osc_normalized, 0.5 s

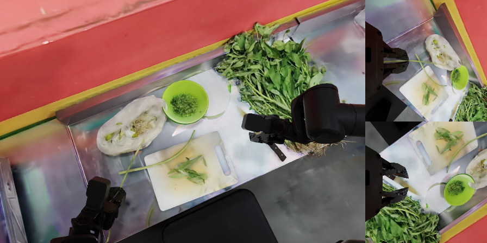R 371 -234 86, 34 6 -94, 77 -59 24, 35. L 357 278 102, 36 -30 -88, -63 -77 0, 4. Camera 266 94 970, 25 -12 -96, -40 -92 1

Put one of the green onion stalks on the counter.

[0.191, 0.194, 0.046, -0.127, -0.175, 0.536, 0.26, 0.179, 0.242, -0.017, 0.001, 0.010, 0.575, 0.97]
